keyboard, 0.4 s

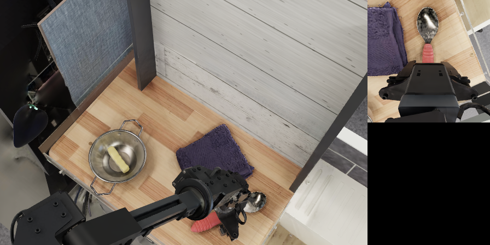R 57 735 188, 1 100 1, 39 0 -92, 42. Camera 762, 0 90 44, 100 0 0

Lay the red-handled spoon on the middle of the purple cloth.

> f8 x1
